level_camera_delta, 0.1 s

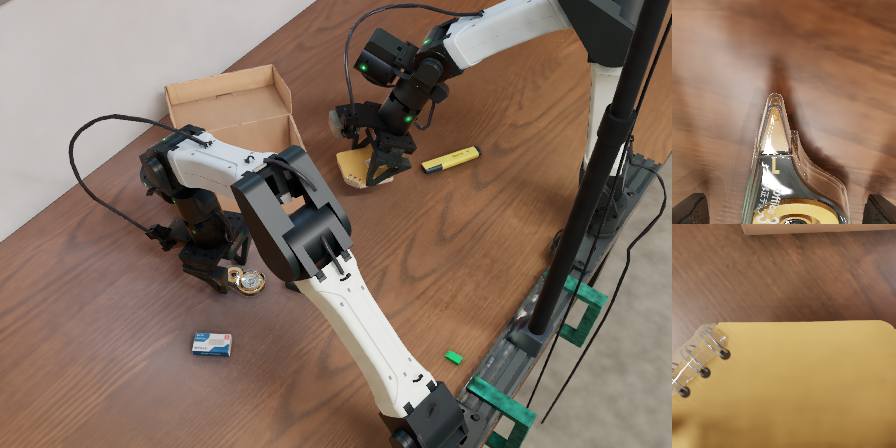R 48 893 850, -45 88 -14, -27 2 96, 79. L -165 939 657, 21 97 -10, 39 1 92, 57. Camera 956, 0 78 63, 100 0 0

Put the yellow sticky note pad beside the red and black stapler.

R504495418500452503459 L500500500500500500499
